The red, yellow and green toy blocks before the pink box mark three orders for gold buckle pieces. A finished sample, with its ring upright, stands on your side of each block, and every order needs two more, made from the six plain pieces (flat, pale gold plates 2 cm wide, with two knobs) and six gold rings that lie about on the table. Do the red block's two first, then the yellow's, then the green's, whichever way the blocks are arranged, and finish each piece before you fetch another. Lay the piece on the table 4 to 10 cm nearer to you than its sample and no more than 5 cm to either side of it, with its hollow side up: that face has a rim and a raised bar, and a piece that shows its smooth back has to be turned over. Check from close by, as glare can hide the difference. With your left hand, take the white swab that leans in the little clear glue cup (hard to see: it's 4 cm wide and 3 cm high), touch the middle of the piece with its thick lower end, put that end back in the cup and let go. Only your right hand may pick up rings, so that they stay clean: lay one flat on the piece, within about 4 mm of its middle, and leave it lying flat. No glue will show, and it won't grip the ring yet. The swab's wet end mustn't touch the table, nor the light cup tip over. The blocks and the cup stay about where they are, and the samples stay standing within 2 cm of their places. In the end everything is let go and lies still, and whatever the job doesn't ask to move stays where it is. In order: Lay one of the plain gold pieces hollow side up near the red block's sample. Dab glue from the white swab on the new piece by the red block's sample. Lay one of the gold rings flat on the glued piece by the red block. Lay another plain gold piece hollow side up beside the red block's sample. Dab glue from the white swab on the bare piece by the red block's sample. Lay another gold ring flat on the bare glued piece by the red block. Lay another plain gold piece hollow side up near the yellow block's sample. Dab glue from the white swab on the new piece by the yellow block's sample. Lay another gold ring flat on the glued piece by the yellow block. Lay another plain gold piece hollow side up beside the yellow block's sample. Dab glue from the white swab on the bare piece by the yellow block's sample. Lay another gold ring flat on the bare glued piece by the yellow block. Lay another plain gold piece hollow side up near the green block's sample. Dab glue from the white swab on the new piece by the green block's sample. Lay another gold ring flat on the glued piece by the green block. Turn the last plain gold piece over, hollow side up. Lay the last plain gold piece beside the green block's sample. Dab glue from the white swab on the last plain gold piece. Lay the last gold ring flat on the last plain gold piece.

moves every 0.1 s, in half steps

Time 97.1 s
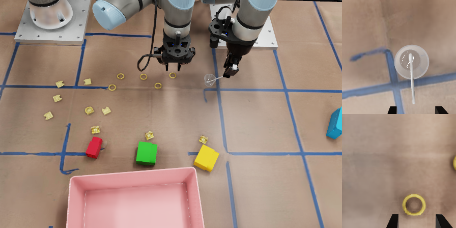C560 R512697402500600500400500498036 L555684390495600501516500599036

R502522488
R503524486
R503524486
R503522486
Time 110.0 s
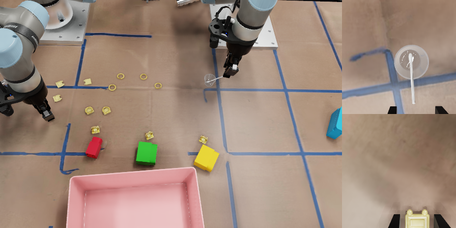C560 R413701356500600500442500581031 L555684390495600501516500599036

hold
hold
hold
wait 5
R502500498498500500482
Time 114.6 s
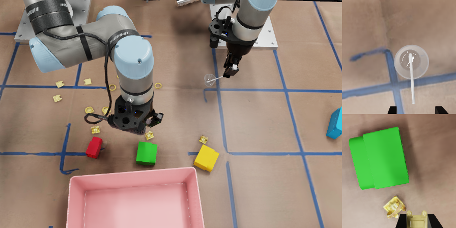C560 R490688341500600500403500526021 L556684390495600501516500599036

R754556577500444500490
R705548568500456500490
R694548576500458500490
R649540566500468500490
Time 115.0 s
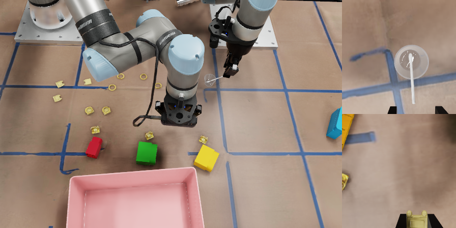C560 R516694349500600500400500506021 L556684390495600501516500599036

R603530549502478500490
R563520532502486500490
R533514518502492500490
R516510511
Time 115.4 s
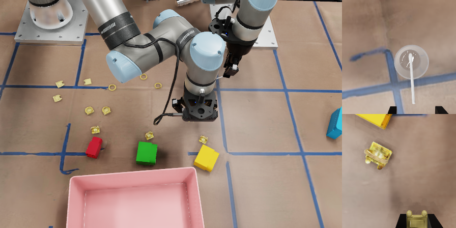C560 R526696353500600500400500499021 L556684390495600501516500599036

R507508505
R503506505
R500506502
R500504502
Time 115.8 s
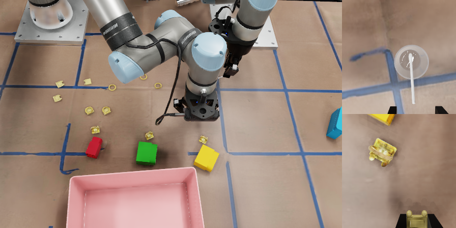C560 R527696354500600500400500498021 L556684390495600501516500599036

hold
hold
hold
hold
R498506500 L496512501498500498490
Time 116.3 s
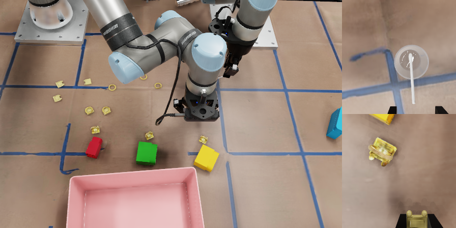C560 R527697354500600501400500498021 L555684390495600501516500599036

R498512500 L491522503499500496490
R498518500 L487532502499500494490
R498522498 L485538503499500494490
R498522498 L485540503499500494495
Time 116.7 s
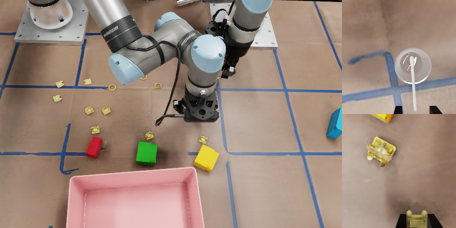C560 R527699354500600501400500498021 L554688390497600500516500599026

R498522498 L485538503499502494500
R498518498 L485534503
R500514500 L489526502501502496492
R500508500 L493516503500500498492
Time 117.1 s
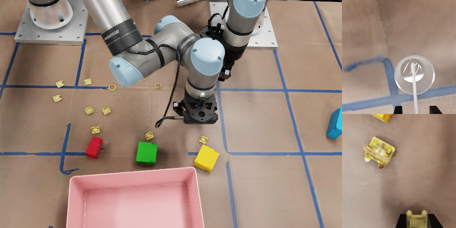C560 R527701354500600501400500498021 L553691390499600500517500599026

R500506500 L496510501500500498492
L498506502
hold
hold
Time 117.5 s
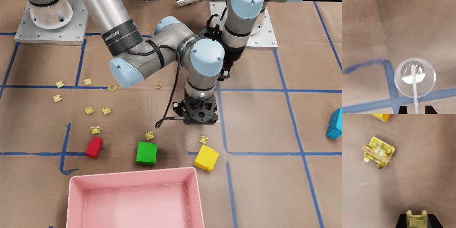C560 R527701354500600501400500498021 L552692390500600500517500599018

hold
hold
hold
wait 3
R500498500500500500515 L500498500500500500482
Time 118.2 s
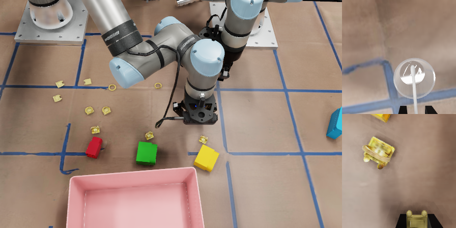C560 R527701354500600500400500498021 L552693391500600500517500599018

R500498500500500500515 L500498500500500500482
R500498500500500500515 L500498500500500500482
R500498500500500500515
R500498500500500500512 L500498498500500500490
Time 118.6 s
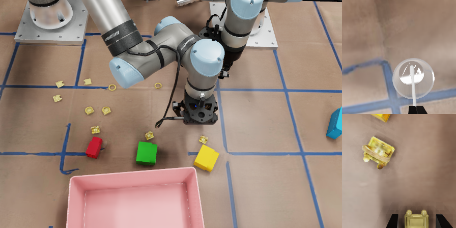C560 R527702354500600501400500498036 L552693391500600501517499599002

hold
hold
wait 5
R500476498 L500468500
R500452498 L500434500
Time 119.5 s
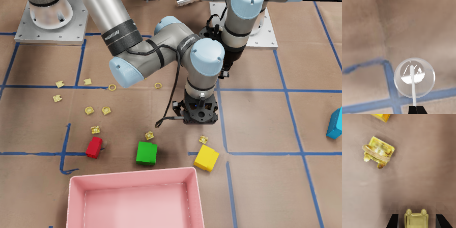C560 R527701354500600501400500498036 L552691391500600501517499599002

R500454500 L500434500
R500464500 L500446500
R500478500 L500468502
R500490500 L500482502
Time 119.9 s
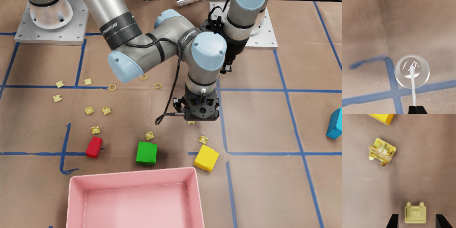C560 R527696354500600500400500498036 L552685391500600501517499599002

R500496500 L500492502
hold
hold
hold
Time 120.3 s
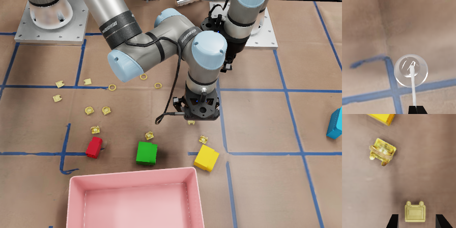C560 R527695354500600501400500498036 L552684391500600500517500599002

hold
hold
hold
hold
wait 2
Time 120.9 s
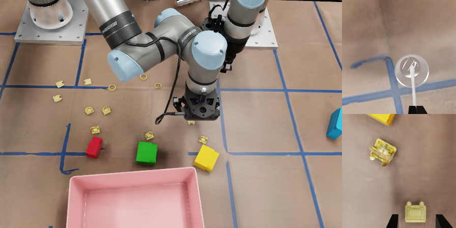C560 R527695354500600500400500498036 L552684391500600500517500599002

hold
R492502511
R473500536
R448498572
R419494611
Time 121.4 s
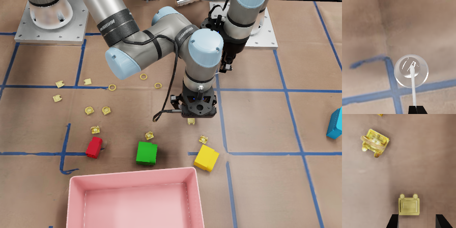C560 R524696357500600501400500498036 L552684391500600500517499599002

R392494647
R373500672
R366504679
R374506668
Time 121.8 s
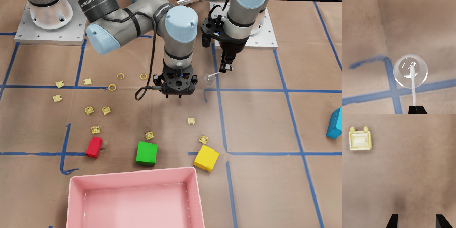C560 R512696374500600501400500498036 L552684391500600501517499599002

R398506634
R431504591
R460502554
R479500529
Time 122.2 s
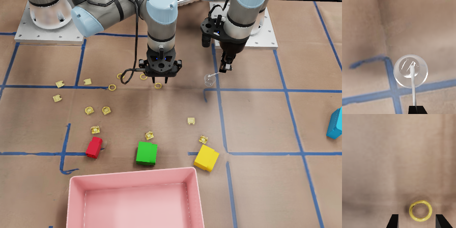C560 R500697389500600501400500498036 L552684391500600501517499599002

R489500514
R495498507
R497498504
hold
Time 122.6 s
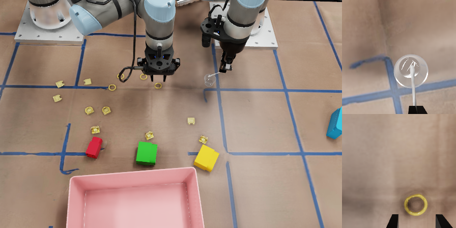C560 R499697390500600501400500498036 L552684391500600501517499599002

hold
hold
L497498481
L483494438
L463496377500498500498
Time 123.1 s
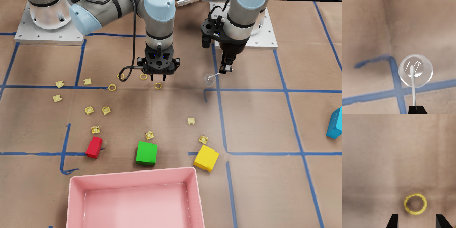C560 R499696391500600500400500498036 L552683388500600500517500599002

L437508320
L415526285500496500498
L403546283
L413552320
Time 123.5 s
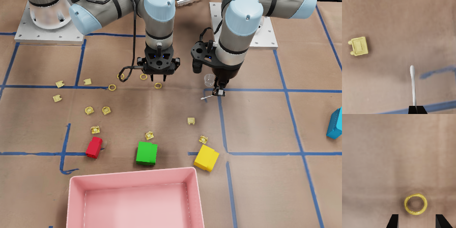C560 R499696390500600500400500498036 L543685365500600500515500599002

L435544374
L459532425
L479520462
L489510484
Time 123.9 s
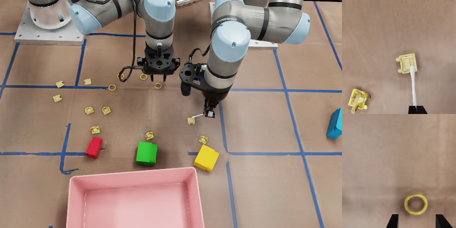C560 R499696390500600500400500498036 L537689353500600500515500599002

L495506493
hold
hold
hold
